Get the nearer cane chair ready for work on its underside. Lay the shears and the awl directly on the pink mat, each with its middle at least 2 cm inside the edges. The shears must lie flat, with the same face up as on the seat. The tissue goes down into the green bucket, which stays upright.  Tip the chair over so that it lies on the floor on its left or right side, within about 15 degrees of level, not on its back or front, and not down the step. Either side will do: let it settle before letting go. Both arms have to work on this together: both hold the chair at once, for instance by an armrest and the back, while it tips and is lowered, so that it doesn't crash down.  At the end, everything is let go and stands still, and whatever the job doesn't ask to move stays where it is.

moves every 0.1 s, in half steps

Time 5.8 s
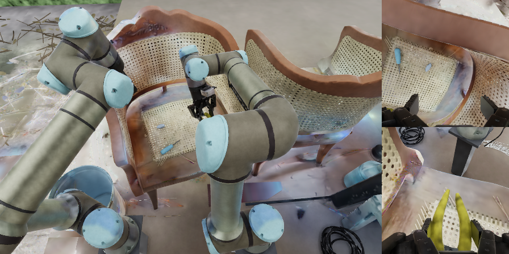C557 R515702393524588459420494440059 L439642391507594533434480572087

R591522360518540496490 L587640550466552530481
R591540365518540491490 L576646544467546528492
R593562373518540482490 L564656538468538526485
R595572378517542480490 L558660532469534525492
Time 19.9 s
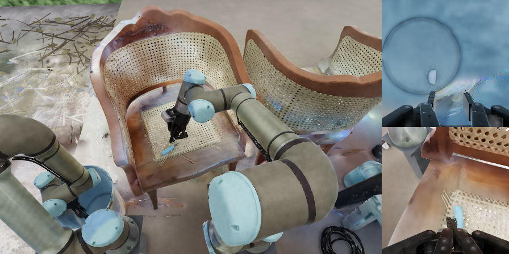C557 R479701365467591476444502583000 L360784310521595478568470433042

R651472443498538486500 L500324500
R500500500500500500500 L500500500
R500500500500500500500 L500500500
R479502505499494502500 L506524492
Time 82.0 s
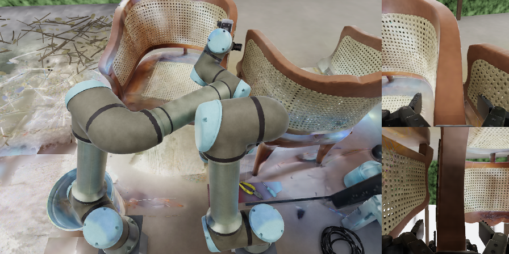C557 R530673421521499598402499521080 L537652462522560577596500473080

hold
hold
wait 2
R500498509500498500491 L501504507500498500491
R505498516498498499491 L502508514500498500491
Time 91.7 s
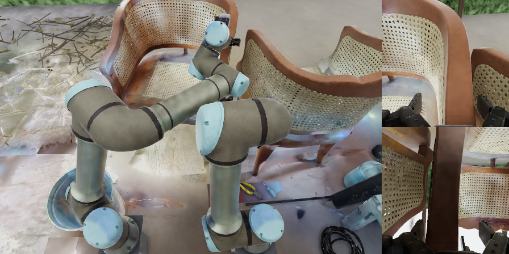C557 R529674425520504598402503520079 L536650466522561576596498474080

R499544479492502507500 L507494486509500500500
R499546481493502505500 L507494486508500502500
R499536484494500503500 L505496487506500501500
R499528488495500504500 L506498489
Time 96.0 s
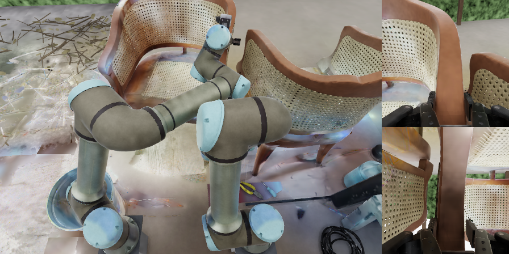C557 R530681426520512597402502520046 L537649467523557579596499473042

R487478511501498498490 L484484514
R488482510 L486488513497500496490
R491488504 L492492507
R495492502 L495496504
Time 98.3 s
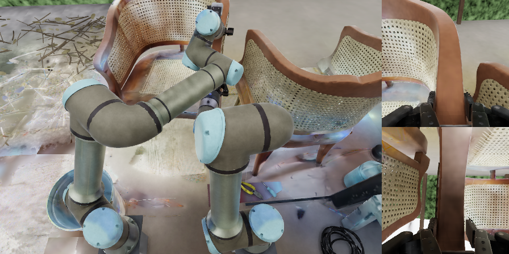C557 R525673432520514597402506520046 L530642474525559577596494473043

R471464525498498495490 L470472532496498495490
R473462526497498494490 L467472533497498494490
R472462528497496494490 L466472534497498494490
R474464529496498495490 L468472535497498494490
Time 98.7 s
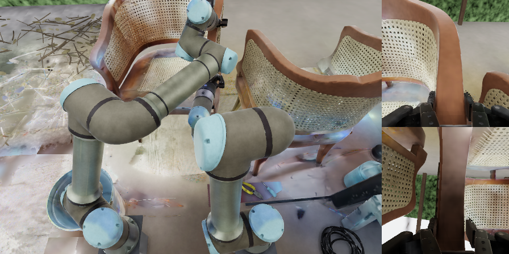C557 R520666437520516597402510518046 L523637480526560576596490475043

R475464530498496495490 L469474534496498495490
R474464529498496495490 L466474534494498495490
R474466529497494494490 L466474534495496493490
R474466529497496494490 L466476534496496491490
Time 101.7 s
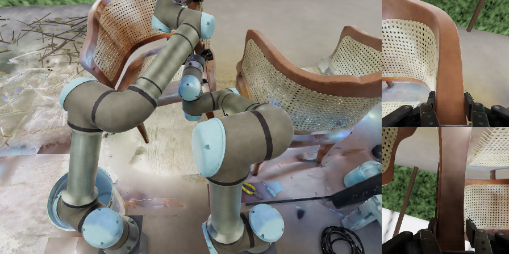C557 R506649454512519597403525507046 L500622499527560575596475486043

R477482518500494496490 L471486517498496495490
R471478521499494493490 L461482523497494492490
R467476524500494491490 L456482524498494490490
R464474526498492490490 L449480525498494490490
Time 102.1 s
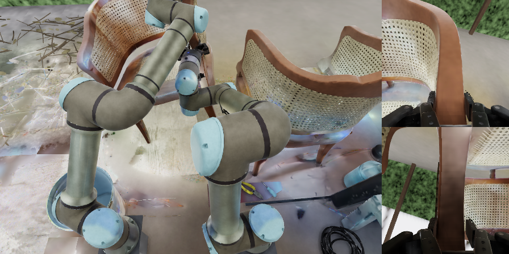C557 R501645458510519598405530504046 L493619503527560575595470490043

R463474528498492490490 L446480526498494490490
R459474526498492490490 L442482524497492489490
R456474524500492491490 L442482524498492487490
R452476523499492488490 L437484521498492487490
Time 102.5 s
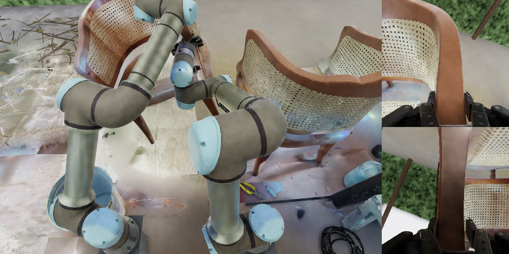C557 R494641463506519598407536499046 L482615508527559576593464495043

R450476523499492488490 L434484522499494488490
R446478522499492488490 L429486519499494488490
R448478522499492488490 L432488519499494488490
R446480522499490488490 L430490518498492487490
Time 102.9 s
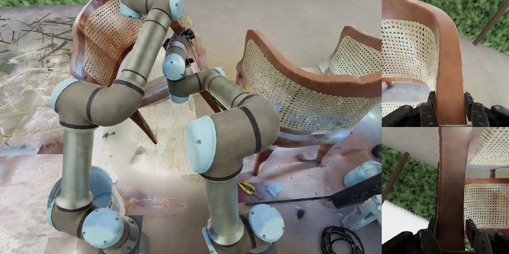C557 R485636467502520598410543494046 L469612511528557577590457499043

R448480522499490488490 L431492516498492487490
R454484519498490490490 L437494512498492487490
R458486516500490491490 L444496509498492490490
R472492510501494494490 L465500507499494493490
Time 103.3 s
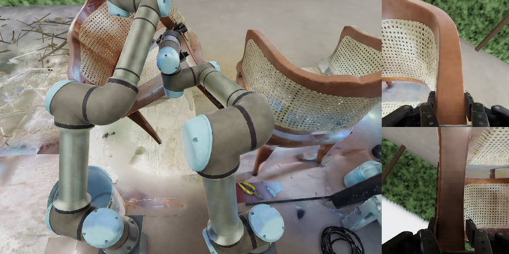C557 R477633470498520598413548488046 L457610513527556578587451505043

R480496508500496496490 L476502503498496495490
R492500503 L493502501
R495500502
L506504501
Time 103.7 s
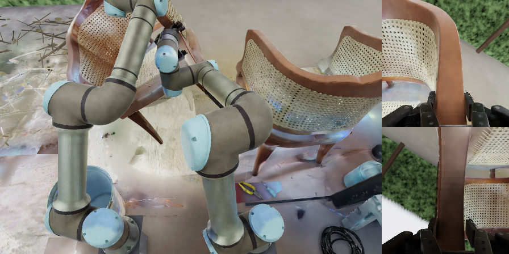C557 R476633471497520598414549487046 L454610514527556578586450506043

L506504501
L506504501
L506504501
L506504501
L506504501
L505504498
L505504498
L505504498
L506504501
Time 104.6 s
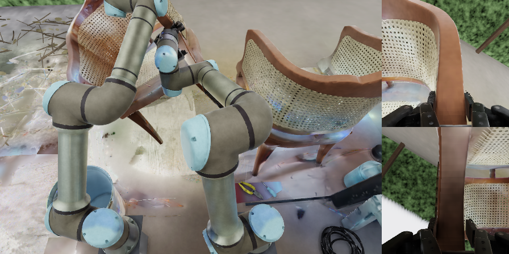C557 R475633471497520598414549487046 L454610514527556578586450506043

L506504501
R497500501 L503502499
R495500502501498498490 L498500499
R489498503502496496490 L488498501499498497490
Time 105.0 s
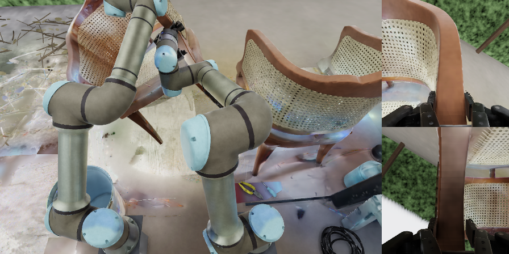C557 R475633471497520598414549487046 L454610514527556578586450506043

R486496506500494496490 L481498501500496496490
R480494508499492493490 L470498502499494493490
R476494508499492493490 L463498501500494491490
R469492508500490491490 L449500498499490488490
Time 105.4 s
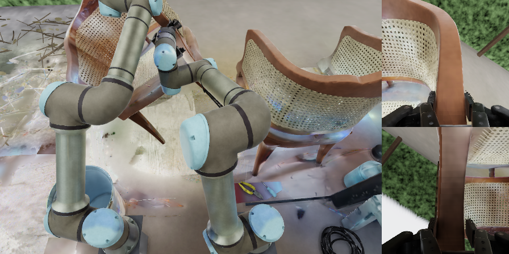C557 R472632472493520598417553483046 L448610514526555579584447509043

R463492510501488489490 L441500496501488489490
R457492509500484487490 L426504491500484487490
R452494509501482485490 L421506488501482485490
R455496504501480485490 L420510481500482482490
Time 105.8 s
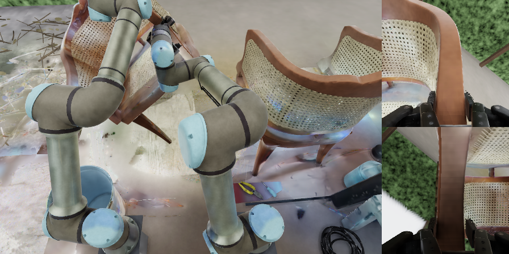C557 R463630474485521597424560475046 L433610513522552582577439518043

R457498500504480484490 L424512476501482485490
R462502496503480486490 L432514469501484485490
R467502494503482486490 L438516468501482485490
R472504492502484488490 L448518466502486488490
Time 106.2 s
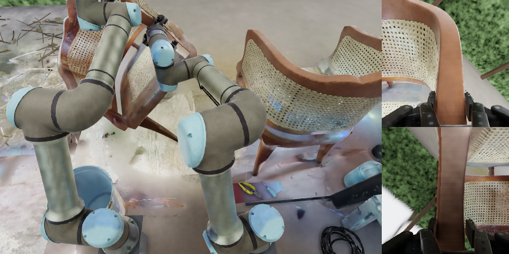C557 R455630473474521594433567467045 L419613508517549585569432526043

R478506491504486488490 L456518468501486489490
R486506493502490492490 L473514475502492492490
R492504494501494494490 L484510483499494493490
L497504492
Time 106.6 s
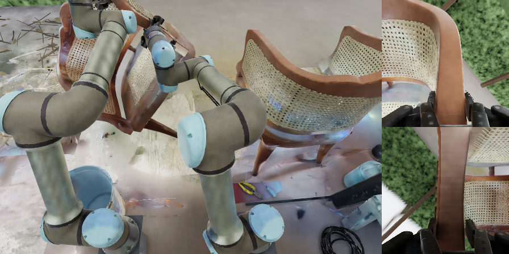C557 R452631471469521593438570464046 L413615504514548587564429529043

L505502496
R504500500 L507500499
R504500500 L507500499
R504500502 L507500499
R504500502 L507500499
R504500502 L507500499
R504500500 L507500499
R504500500 L507500499
R504500502 L507500499
R504500502 L507500499
R504500502 L507500499
R504500500 L507500499
R503502499 L505500496
R501502498500498500490 L501500494501500498490
R497502496501496498490 L493502487502498496490
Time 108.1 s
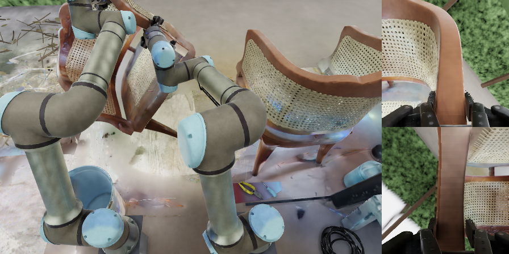C557 R451631471469521593439570464045 L412615503513548587563428530043

R496504495502494496490 L489504486502496496490
R493504492503494495490 L482508477501494494490
R491506491502492492490 L478510473502492492490
R488508485503488490490 L470516462503490490490
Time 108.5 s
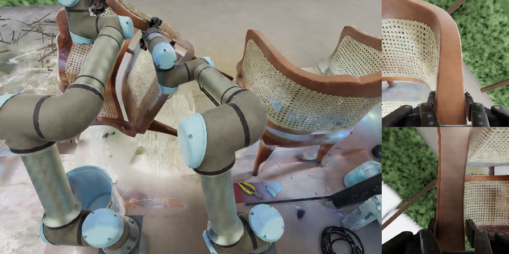C557 R449632469465521592443572462045 L409617500511547588560426531043

R485510481503486490490 L468518457503488490490
R485512477505486491490 L468522449504486488490
R483512476505486491490 L468522449504486488490
R485514472506486489490 L470526446506488489490
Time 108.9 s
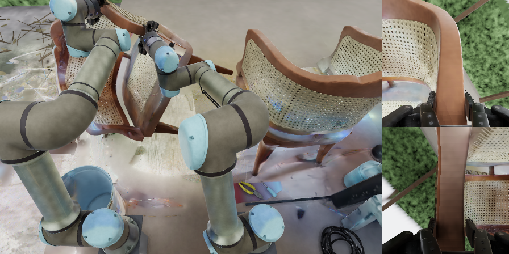C557 R446634465458521588451577459045 L402621492506544590552422535043

R484516469506486489490 L470526444506488489490
R486518466506488489490 L472528441506488489490
R486518466505488491490 L473530439504488488490
R487518464505488491490 L476530438506488489490
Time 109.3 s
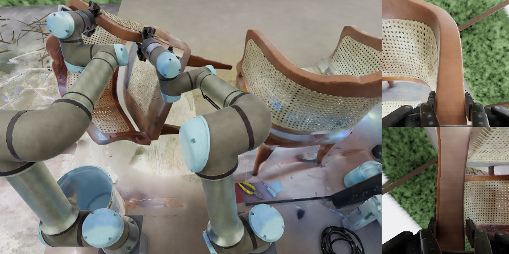C557 R442638458451521585461581457045 L395628480501541591543417537043

R487520464507486490490 L476532438506488489490
R489520460507488490490 L479532437507488490490
R488522458507488490490 L480534435507490490490
R489524456506490492490 L482536434507490490490
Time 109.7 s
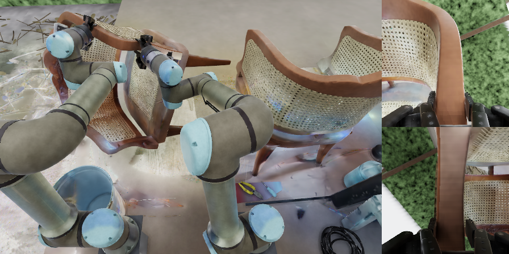C557 R439643451446521581469585457045 L390635468495537593535414536043

R489524456508490493490 L482536434507490490490
R492520460508492493490 L487532442506492492490
R494518463506492492490 L490528445506494492490
R498510474505494496490 L496516464505496496490
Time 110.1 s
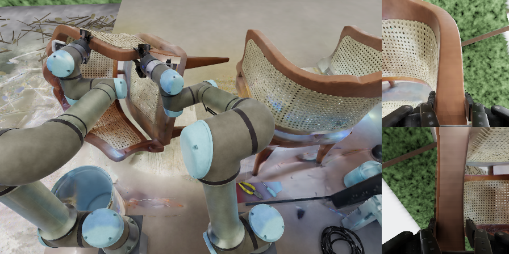C557 R437648444442522579476588458045 L387642458492535593529411535043

R499504481504496497490 L498508474505498496490
R500496491 L503496490
R502492496 L503494495
R504490500 L504490500
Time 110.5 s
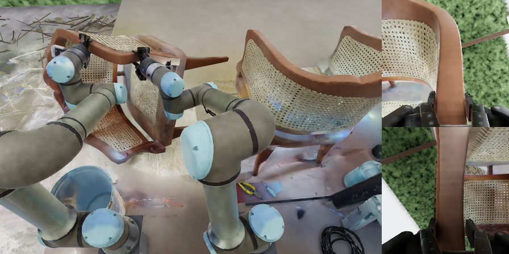C557 R437650442441522578477588458045 L386643456491534594528410535043

R504490500 L504490500
R504490500 L504490500
R504490500 L504490500
R502490501 L504490500
R502490501 L504490500
R502490501 L504490500
R502490501 L504490500
R502490501 L504490500
R502490501 L504490500
R502490501 L504490500
R501492498 L504492497
R502492496 L503494495
R500496491504500500490 L500498487504498497490
R498500487505498498490 L499502481
R495504479506496497490 L494510472505496496490
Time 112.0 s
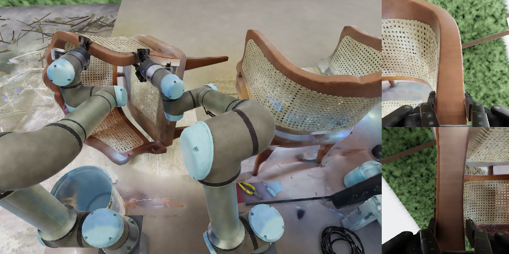C557 R436651440441521578479589459045 L385645453491533594526410535043

R492508476506496497490 L493512469506498497490
R487514468507496495490 L488520462507496495490
R484518465509494496490 L485524459508496493490
R482522461510494494490 L481530454509494491490
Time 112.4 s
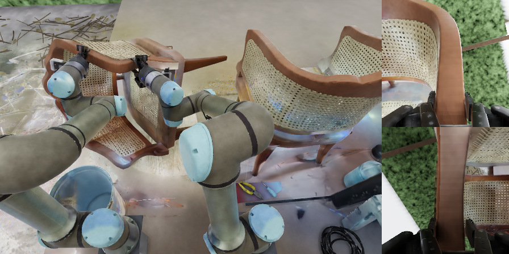C557 R434655435439521577483591462045 L383650446489530595522408532043

R480522460510494494490 L479530453509494491490
R477524461510496494490 L476532456509496491490
R476522463510494494490 L476532458509496491490
R473524466510496494490 L473532461511498492490
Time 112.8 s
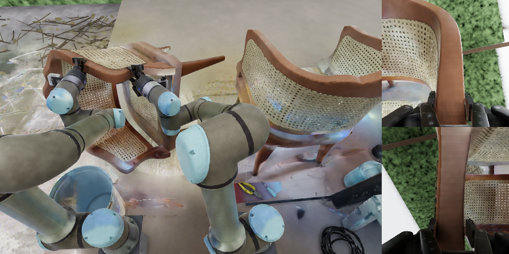C557 R431660429438520576487593466045 L379657439488527595517406529043

R472522467508496493490 L472532463510498494490
R470524466508498493514 L471532465510498494514
R475524467507500495507 L475530467507498495511
R475530467511500497518 L477532466507500495521
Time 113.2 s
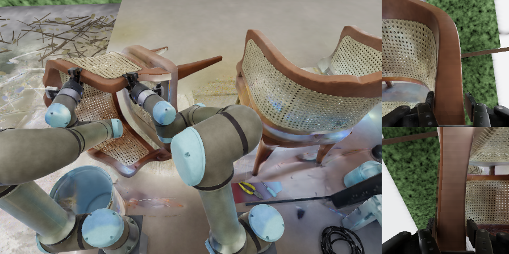C557 R426665423437520576492595469049 L374664433487523596513404525047

R476534467510500498515 L479536467509502496517
R482528461510500498518 L488528458511502497518
R487522451510500498509 L493516449513500498508
R489520443510500498508 L496512444512500499508
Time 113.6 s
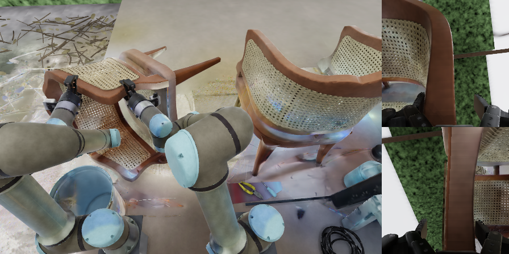C557 R422670414438514577493597476072 L370670424488517598511402518072

R491526444510500498500 L496518444510500498500
R494528447510500498500 L498522447510500498500
R495528448510498498500 L500520448510500498500
R495528448507498499500 L499520450509500500500
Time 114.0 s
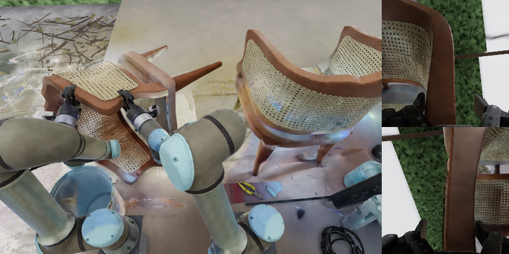C557 R421674405438510578494598483072 L370673414487510599511401512072

R496526451507500499500 L496520451507502499500
R494524452507500499500 L494522452507502499500
R491524452510500498500 L493522453508502497500
R486524454508500497500 L490524454508500497500
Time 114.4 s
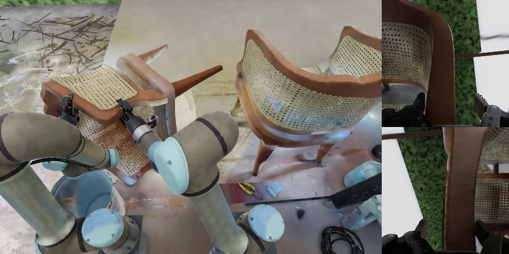C557 R420679396438506578494599488072 L368677405488505599510401506072

R483522455509500496500 L487524455509500496500
R479520462507500495500 L480524460507500495500
R475518465507498495500 L475524465507500495500
R475514471505500496500 L474522473505500496500
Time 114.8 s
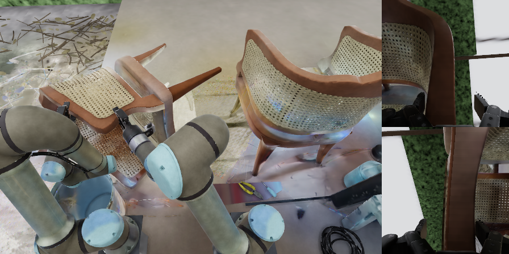C557 R417682389438505578498600492072 L364681398488501599508400502072

R474514475505500496500 L476522476505500496500
R475512478 L479518480
R477510479505498496500 L482518479505502496500
R482514482 L486518484
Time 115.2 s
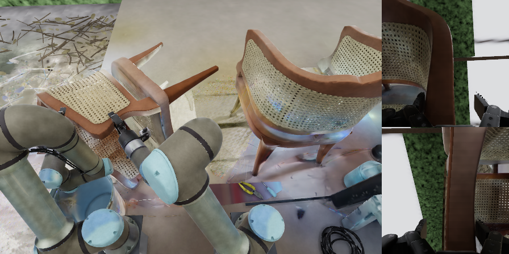C557 R413685385438505578500600494072 L360685394488499599505400499072

R485516485 L489522487
R489520490 L492522494
R490520493 L496520495
R495514497 L498510499
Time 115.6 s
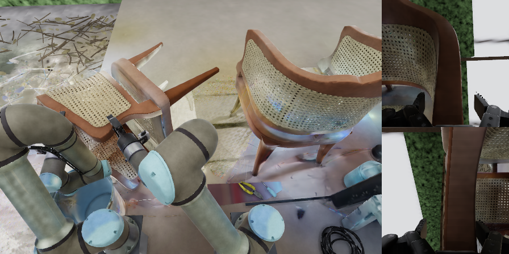C557 R411687384438504578500600495072 L359688392488498599505400499072

R496510498 L500504500
R498506499
R498504499
R498504499
R498504499
R498504499
R498504499
hold
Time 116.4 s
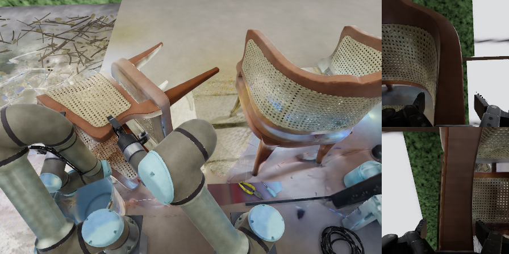C557 R411688384438504578501600495072 L359689392488498599505400499072

hold
hold
hold
R506500492502500501512 L503500490501500498512
R513498484502500501512 L503500481501500498512
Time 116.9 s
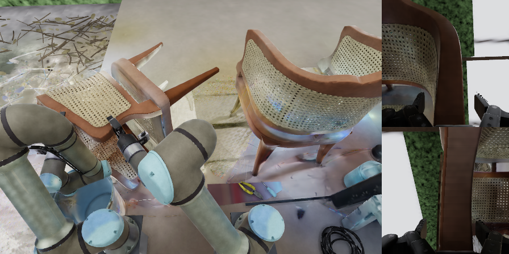C557 R411688383438504578500600495077 L359688392488498599504400498078

R527498465502502501512 L505500455500500500511
R537496454 L506504440
R545496444 L508506428
R546496445 L509510430
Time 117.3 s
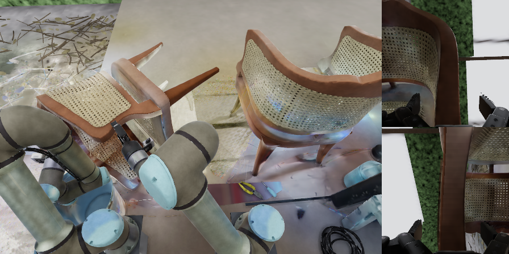C557 R418688375438504579500600495084 L360689381488498599504400498084

R536498456 L507510447500502500500
R526496468 L505508464
R512496486 L502502483
R505496494 L500502491
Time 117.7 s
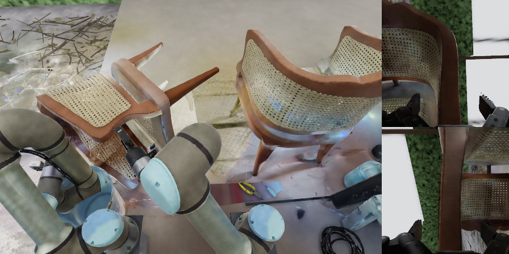C557 R422688369438504579500600495084 L361690375489498599505400498084

hold
hold
hold
hold
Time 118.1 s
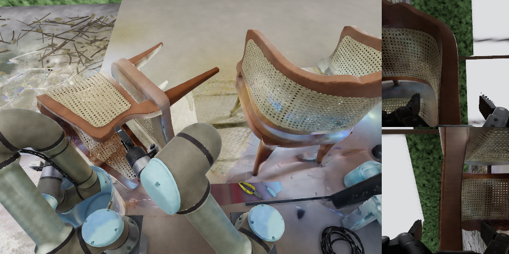C557 R422688369438504579500600496084 L361690375489498599504400498084

hold
hold
hold
hold
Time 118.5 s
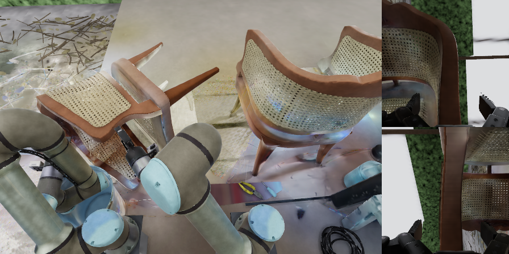C557 R422688369438503579500600496084 L361690375489498599504400498084

hold
hold
hold
hold
